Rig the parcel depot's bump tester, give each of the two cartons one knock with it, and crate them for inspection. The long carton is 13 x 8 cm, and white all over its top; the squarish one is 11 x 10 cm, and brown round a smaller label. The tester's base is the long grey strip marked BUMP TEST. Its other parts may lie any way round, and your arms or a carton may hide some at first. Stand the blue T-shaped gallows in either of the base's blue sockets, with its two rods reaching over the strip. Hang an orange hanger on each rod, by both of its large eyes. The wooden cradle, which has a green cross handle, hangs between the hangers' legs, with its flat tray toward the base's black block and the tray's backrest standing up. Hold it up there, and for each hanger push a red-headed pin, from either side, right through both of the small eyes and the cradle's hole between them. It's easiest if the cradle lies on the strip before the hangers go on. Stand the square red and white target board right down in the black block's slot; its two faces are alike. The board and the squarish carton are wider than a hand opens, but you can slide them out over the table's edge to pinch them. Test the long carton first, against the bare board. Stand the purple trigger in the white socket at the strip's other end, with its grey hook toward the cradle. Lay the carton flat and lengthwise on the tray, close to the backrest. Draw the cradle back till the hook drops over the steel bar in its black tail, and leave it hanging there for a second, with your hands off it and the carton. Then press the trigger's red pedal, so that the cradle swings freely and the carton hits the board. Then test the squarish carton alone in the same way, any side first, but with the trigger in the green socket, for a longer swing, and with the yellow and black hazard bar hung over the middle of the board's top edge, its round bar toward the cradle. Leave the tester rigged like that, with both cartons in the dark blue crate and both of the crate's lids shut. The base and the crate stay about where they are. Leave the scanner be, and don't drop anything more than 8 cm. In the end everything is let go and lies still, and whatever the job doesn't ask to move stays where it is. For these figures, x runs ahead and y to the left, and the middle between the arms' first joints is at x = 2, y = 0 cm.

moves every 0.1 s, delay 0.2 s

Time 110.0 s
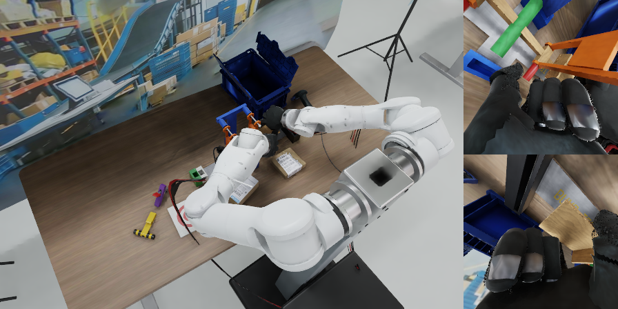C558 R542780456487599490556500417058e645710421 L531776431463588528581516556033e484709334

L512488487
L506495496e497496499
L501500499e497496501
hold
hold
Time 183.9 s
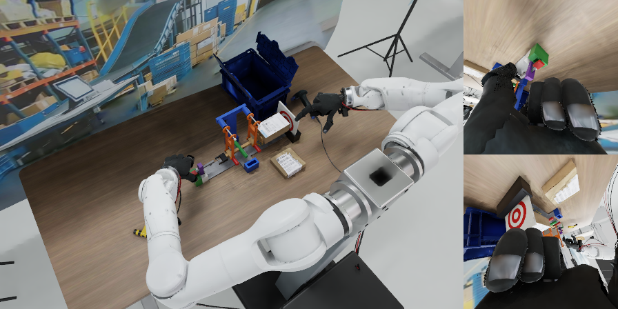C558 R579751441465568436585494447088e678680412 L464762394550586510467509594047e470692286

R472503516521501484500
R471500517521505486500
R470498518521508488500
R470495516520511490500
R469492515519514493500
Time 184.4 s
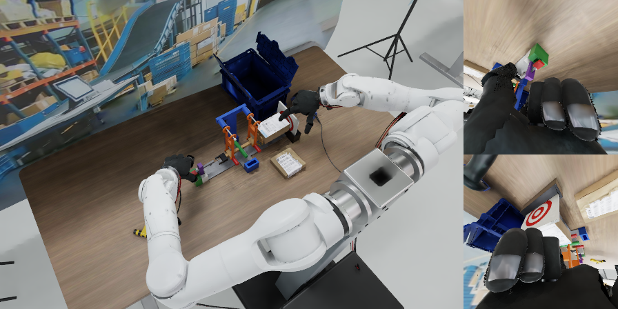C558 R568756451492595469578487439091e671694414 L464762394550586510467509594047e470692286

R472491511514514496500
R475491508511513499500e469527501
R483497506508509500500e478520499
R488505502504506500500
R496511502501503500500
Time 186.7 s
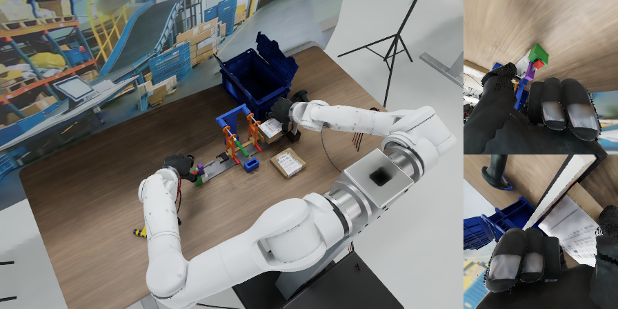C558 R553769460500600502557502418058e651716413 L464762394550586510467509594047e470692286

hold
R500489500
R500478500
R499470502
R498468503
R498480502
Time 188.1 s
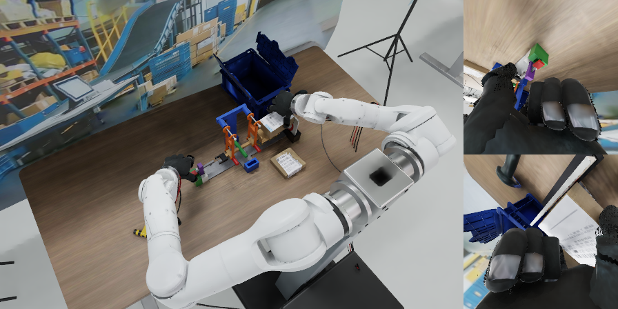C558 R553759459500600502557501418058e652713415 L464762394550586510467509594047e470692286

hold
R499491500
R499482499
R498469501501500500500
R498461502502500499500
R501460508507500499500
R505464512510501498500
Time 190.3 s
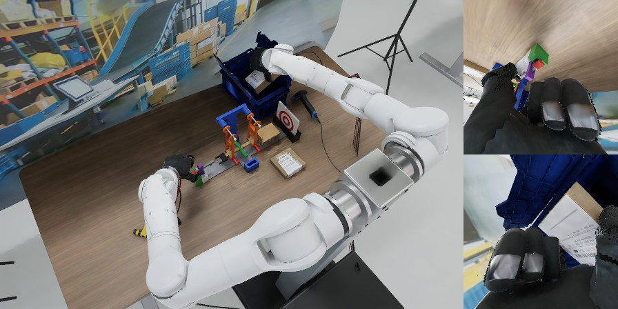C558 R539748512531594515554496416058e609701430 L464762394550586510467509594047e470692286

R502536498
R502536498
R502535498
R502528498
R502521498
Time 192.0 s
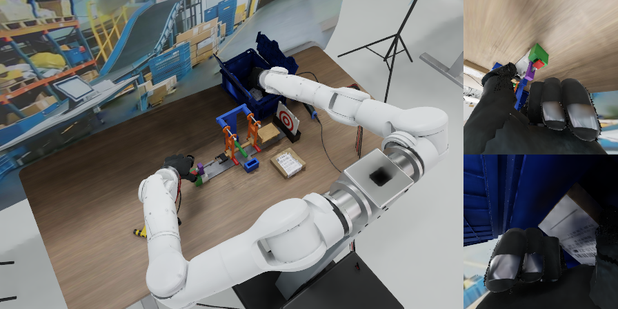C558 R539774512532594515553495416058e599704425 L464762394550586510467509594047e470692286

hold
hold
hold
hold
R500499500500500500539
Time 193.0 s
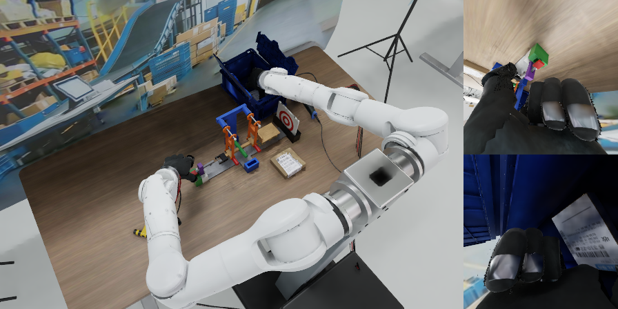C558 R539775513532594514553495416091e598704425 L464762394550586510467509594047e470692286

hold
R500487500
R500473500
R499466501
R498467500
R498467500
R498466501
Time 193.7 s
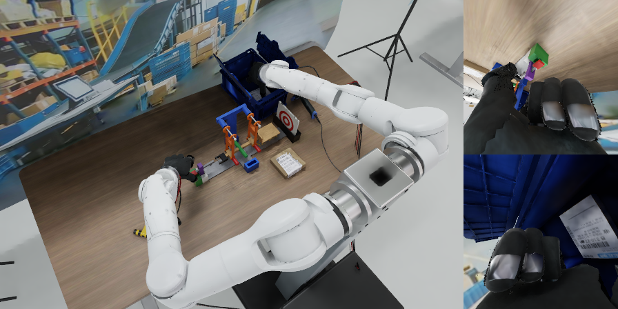C558 R539765513533594514553494415091e603703428 L464762394550586510467509594047e470692286

R499465502
R499465501
R499478501
R499492501
hold
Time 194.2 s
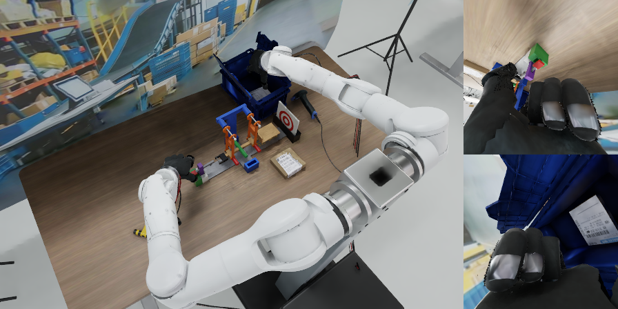C558 R539749512532594514553494416091e607700430 L464762394550586510467509594047e470692286

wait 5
L501498503501498500500
L502496506502496500500
L506492513505492499500
L508489518506488498500
L511490517506489497500
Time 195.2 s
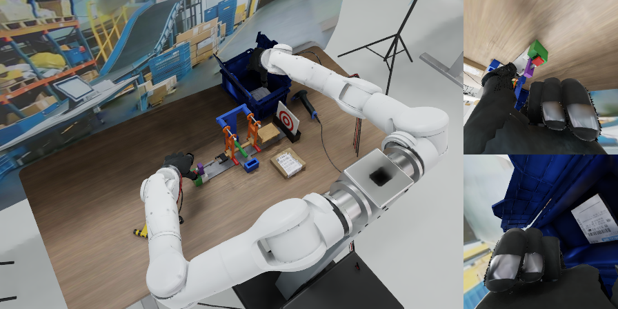C558 R539748513532594514553495416091e608700431 L464760397549586515462506592047e470692286

L510492516506490498500
L509500511503494498500
L510506508502497498500
L506510505
L506513502
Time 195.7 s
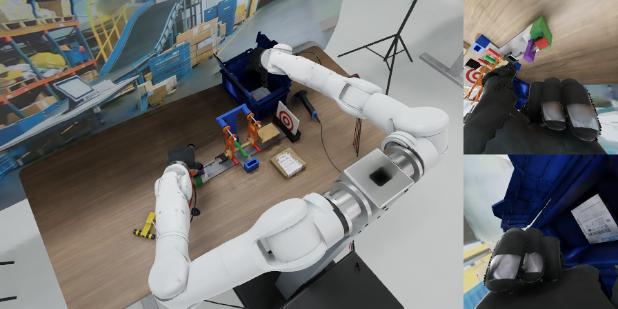C558 R539748513532594514553494416091e608700431 L467757404548582531446500584047e471694285

L503509500
L502505500
L501502500
hold
hold
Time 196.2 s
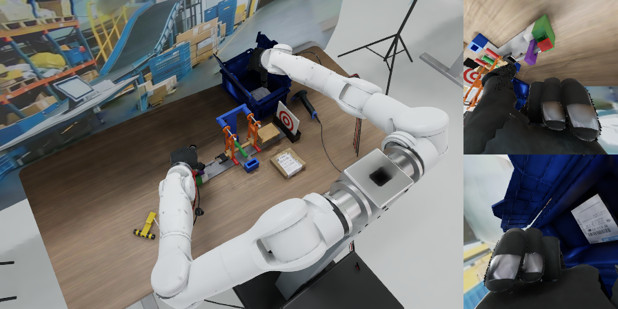C558 R539748513532594514553494416091e608700431 L469760406548582532445500584047e472696287

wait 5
L503512502
L505523504500498500500
L507527503
L507523503
L504517503
L504513502
L502507501500500499461
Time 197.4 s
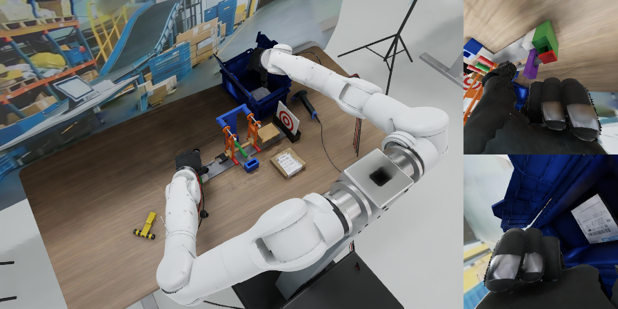C558 R539748513532594514553494416091e608700431 L471770407547582533444499583047e473701290

L501503500500500499461
L499500500501499500492
L499500500500499500495
L499500499500500500494
L498500499500500500494
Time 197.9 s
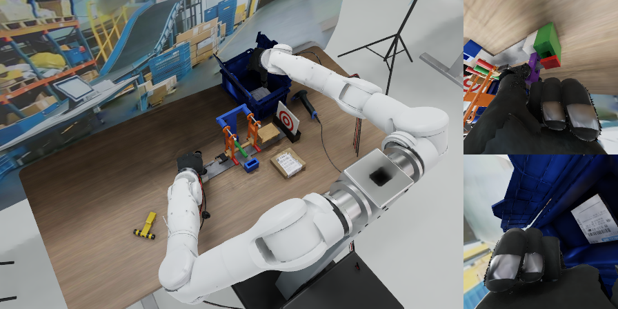C558 R539748513532594514553494416091e608700431 L472772408548581533444499583017e474703291

L498487499
L499473500
L499463501
L499460502
L499475502
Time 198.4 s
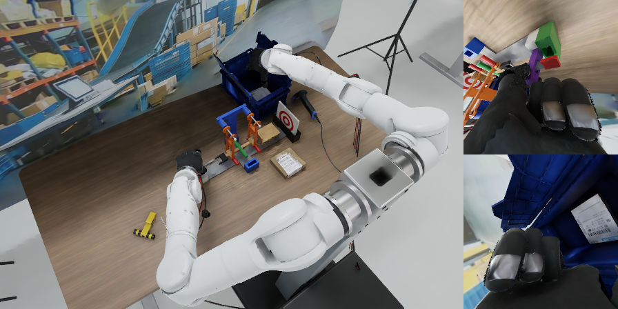C558 R539748513532594514553494416091e608700431 L472769407548581532443501582017e473701289

L499489502
L500498500
hold
L500498500
hold
R503498496499499502500 L496495498499500500490
R506495491497499505500 L492491496497500500490
R513491482493498509487 L487487494496499500490
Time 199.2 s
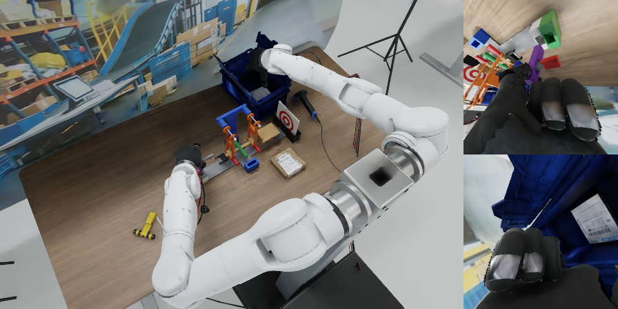C558 R539748512531594514554494416091e609700431 L472759407548581533444500583016e472697287

R516487475490497513487 L487486494497499500490
R523486468488497517488 L490497496
R527487461486496520494 L494508498499500500490
R531490460486496520500 L497513498
R530493460486496520500 L500514500
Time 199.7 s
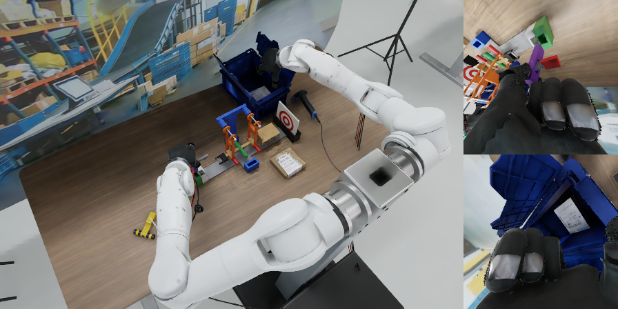C558 R545744501512599499558492419075e626705430 L467755405548583529443504582016e471693286

R530497459485496520500 L501509500
R531499459484496520500 L502505500
R532500460484496519500 L501501500
R533502460485496519500
R533504460485496519500e540492465
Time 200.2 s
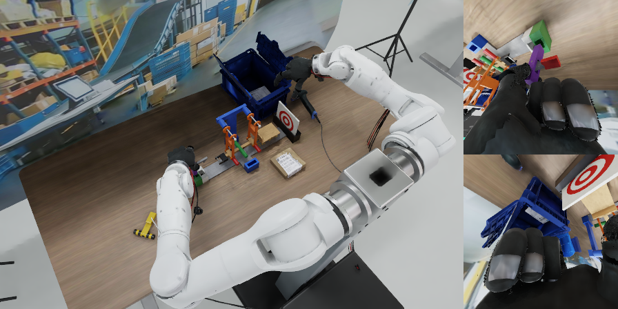C558 R561739477472590467569495427073e658706417 L466759404548583528443505582016e471695287

R533505459484497518500e533494465
R532505459483497519500
R532505459484496519500
R530506464485498516500
R527505467486498515500
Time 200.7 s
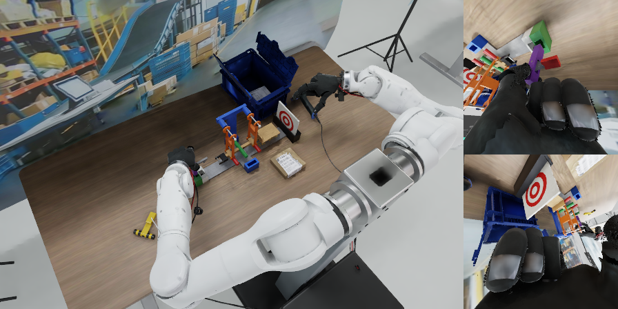C558 R576739455447560440576502435073e676702400 L466759404548583528443505582016e471695287

R521504474489498513500
R516504480491499510500
R510502487494500506500
R507502492496500504500
R504500497e502496501
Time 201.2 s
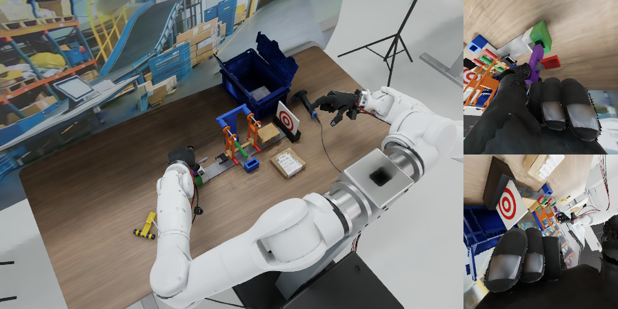C558 R586740440439533428578508438073e680703389 L466759404548583528443505582016e471695287

R502501501e502496502
R501502500
hold
hold
hold
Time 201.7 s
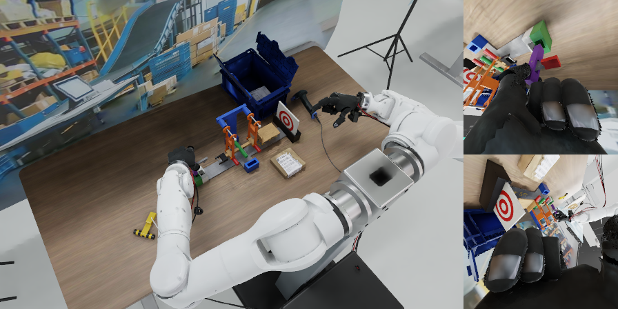C558 R588740439438529427577509437073e681703389 L466759404548583528443505582016e471695287

L500503500
L501506500
L501508499
L501509499
L500508499
L500506500
L500506500
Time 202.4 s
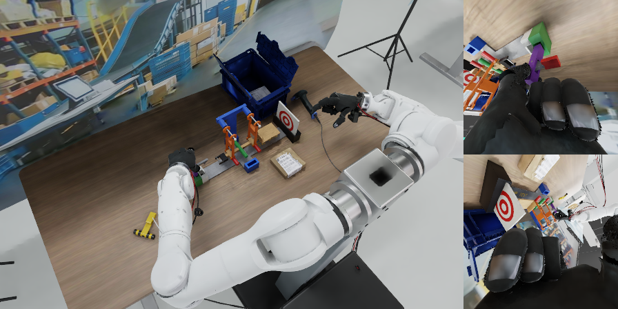C558 R588740439438529427577508437073e681703389 L467762404548583529443505582016e471696287

L500507500
L500508499
L500506499
L500506499
L500507500
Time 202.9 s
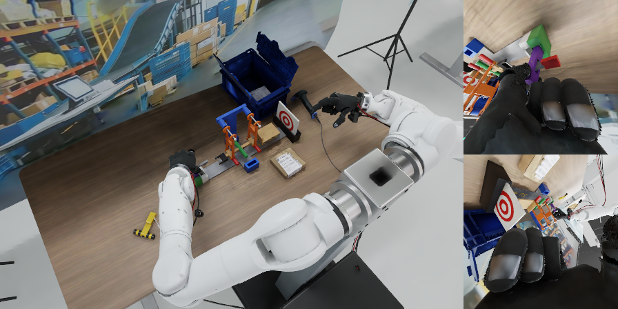C558 R588740439438529427577508437073e681703389 L467765404548583529443505582016e472698288

L500508499
L501506499
L500506500
L500507500
L500508499
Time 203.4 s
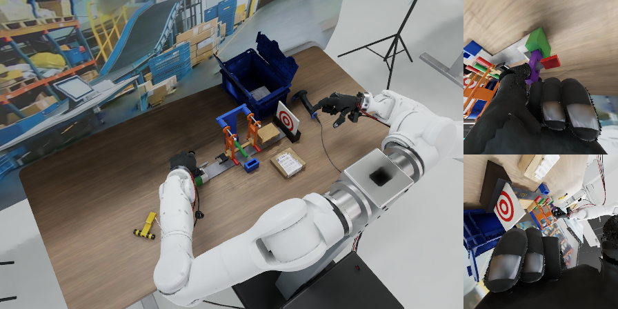C558 R588740439438529427577508437073e681703389 L467768404548583529443505582016e472699289

L501506499
L500503499
L500503499
L500500500
hold
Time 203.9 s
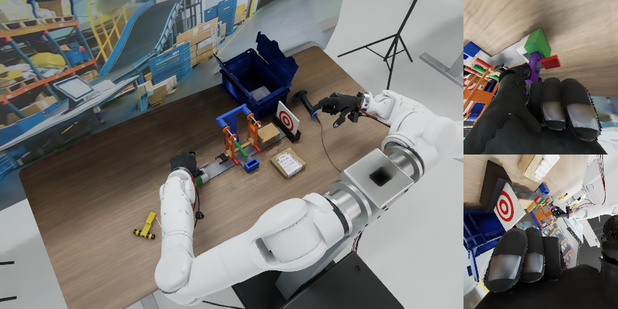C558 R588740439438529427577508437073e681703389 L467770405549582529443505582016e473700289

hold
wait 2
L500501500500500500529
L500501500501500500529
L500500500501500500518
hold
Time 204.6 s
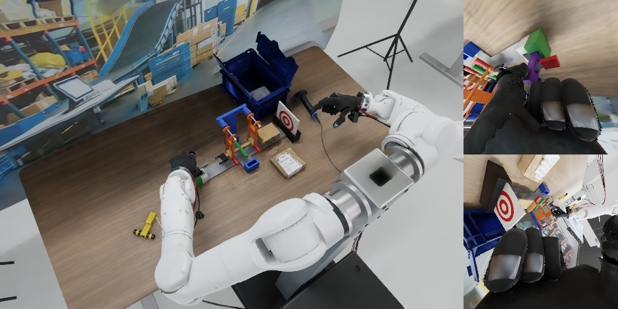C558 R588740439438529427577508437073e681703389 L467770405548583529443505582029e473700289

hold
hold
hold
L499497499
L499495499
L495483497
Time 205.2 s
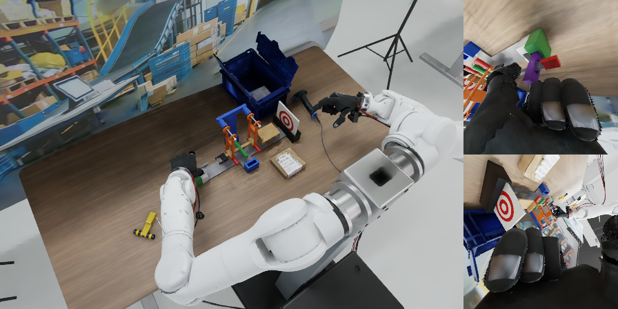C558 R588740439438529427577508437073e681703389 L467770405549582529443504582039e473700289

L492472495
L489465496
L490464496
L494478498
L497491500
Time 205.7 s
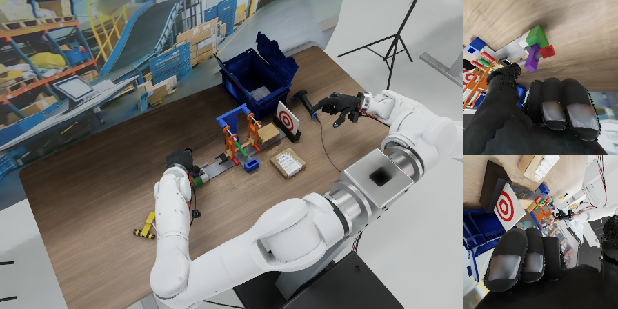C558 R588740439438529427577508437073e681703389 L464760402549582529443505582039e471695286

hold
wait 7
L497501495500502502500
L494503490500504504500
L486508477499509510500
L479514466499512515500
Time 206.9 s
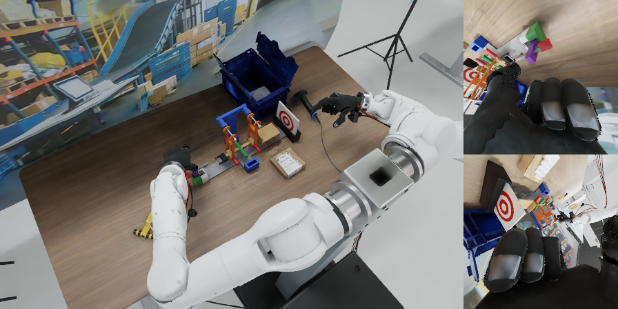C558 R588740439438529427577508437073e681703389 L463756401548583529445503583039e470691283

L472517455499515518500
L471519449498517520500
L469520446498517520500
L470520446499518520500
L470520446498517520500
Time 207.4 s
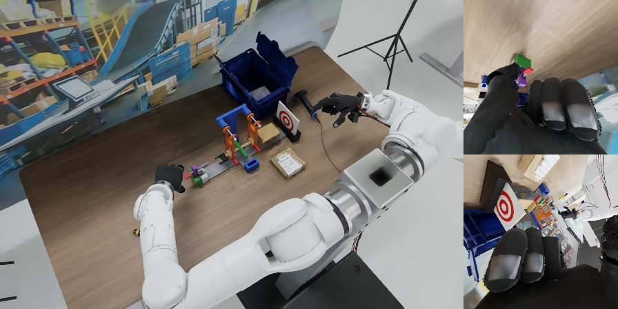C558 R588740439438529427577508437073e681703389 L451761382525595518472489595039e471683276

L470520446498517520500
L471519449499517520500
L473518450499515519500
L478515458499513515500
L481513464498511512500
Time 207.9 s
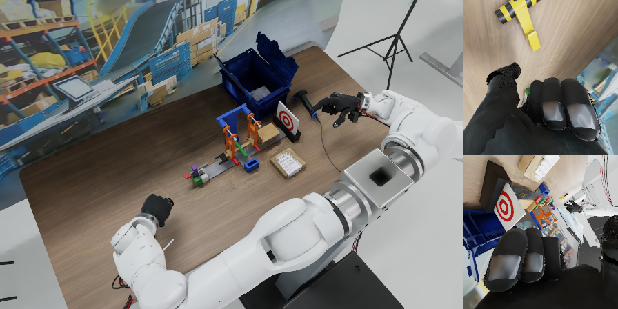C558 R588740439438529427577508437073e681703389 L437770357493599515511486598039e472677272

L486513477499507508500
L491515485499504505500
L497517494500502502500
L500517498
L501511499
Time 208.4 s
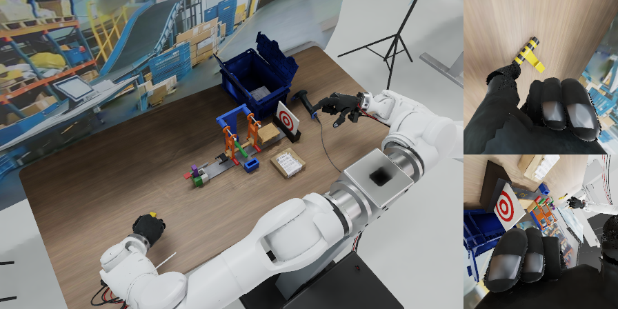C558 R588740439438529427577508437073e681703389 L429776344478596516528490596039e472678271

L501505499
L501502499
L502502500
L502502500
L502502500
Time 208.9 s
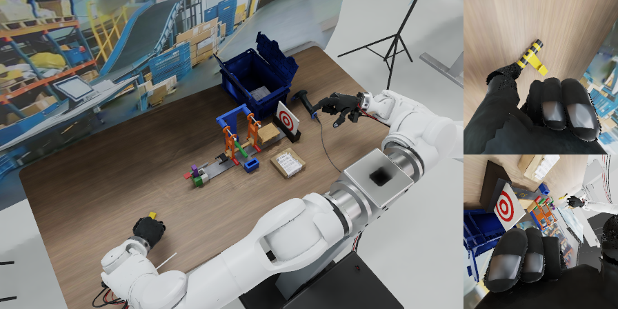C558 R588740439438529427577508437073e681703389 L428779344478596516528490596039e472681272

L501502500
hold
hold
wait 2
L499517501499500500489
L497535503499499500489
